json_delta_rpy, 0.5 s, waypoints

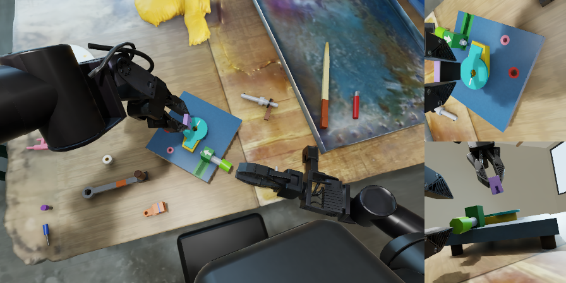R 269 -67 85, 49 87 1, -14 9 -99, 41. L 420 53 168, -3 -41 -91, 93 -34 12, 29. Camera 170 38 709, 31 -8 -95, -25 -97 0

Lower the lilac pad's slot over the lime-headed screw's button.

{"right": {"rotation": {"roll": 0.0, "pitch": 0.0, "yaw": 0.1}}, "left": {"position": {"x": -52.3, "y": -15.1, "z": -18.7}, "rotation": {"roll": 8.8, "pitch": 3.9, "yaw": -23.4}, "grip": 0.00}}
